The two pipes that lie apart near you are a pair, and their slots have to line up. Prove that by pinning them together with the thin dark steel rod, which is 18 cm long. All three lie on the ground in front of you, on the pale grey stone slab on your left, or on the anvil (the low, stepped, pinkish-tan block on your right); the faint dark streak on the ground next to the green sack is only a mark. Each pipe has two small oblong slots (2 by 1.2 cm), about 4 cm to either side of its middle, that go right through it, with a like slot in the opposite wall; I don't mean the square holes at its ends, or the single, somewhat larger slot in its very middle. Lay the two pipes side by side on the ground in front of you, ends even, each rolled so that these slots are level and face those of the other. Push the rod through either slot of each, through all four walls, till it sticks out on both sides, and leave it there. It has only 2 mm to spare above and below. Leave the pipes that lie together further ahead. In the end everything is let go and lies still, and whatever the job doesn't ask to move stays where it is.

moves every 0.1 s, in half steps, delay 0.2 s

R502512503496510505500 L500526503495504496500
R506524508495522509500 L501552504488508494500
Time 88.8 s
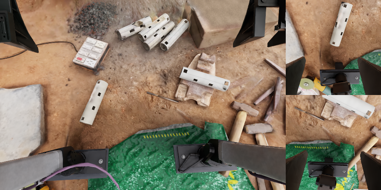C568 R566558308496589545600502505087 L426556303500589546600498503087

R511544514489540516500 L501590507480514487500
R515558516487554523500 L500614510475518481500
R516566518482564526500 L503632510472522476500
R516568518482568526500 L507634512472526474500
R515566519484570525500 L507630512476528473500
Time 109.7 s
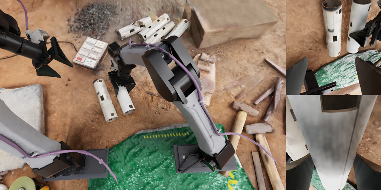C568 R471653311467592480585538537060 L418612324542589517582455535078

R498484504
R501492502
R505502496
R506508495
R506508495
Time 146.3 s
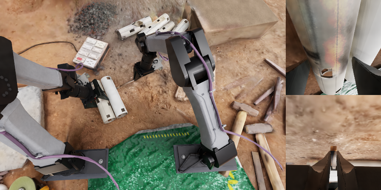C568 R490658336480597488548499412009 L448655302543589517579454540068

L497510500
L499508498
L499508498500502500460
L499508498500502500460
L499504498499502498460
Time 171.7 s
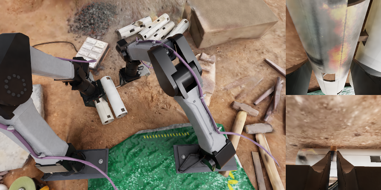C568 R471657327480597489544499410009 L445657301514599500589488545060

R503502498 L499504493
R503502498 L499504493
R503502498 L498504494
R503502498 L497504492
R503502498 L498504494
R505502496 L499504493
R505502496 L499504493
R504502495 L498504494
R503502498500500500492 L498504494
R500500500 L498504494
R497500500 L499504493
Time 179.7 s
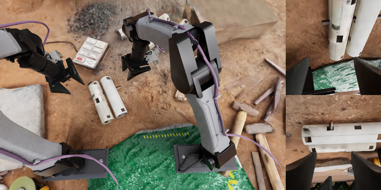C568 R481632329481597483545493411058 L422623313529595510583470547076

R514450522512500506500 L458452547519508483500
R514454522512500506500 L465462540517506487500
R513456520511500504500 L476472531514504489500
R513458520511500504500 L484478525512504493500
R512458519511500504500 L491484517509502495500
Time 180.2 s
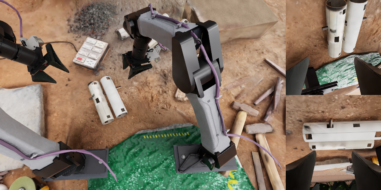C568 R481630329481597483545494411058 L413615319538591516581459542076

R512460519511500504500 L494488515508502497500
R512466516510502503500 L494490512506500498500
R507480509506500501500 L494490512506500498500
R504496502 L494490512506500498500
R502506499 L495492509
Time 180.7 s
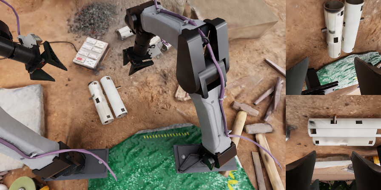C568 R482624332478597488545499411058 L412613320540590517581457540076

R502506499 L496496505
R502506499
R500506500
R500506500
R500506500
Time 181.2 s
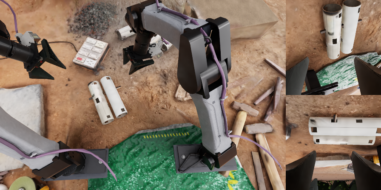C568 R483624332478597488545499411058 L412612322541589520580455539076

R502508499
R502508499
R502508499
R502508499
R502508499
R502508499
R502506499
R502506499
R500506500
R500506500
R500506500
R500506500
hold
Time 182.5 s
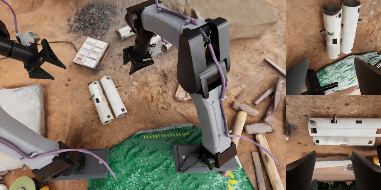C568 R483624332479597488545499411058 L412612322541589520580455539076

done
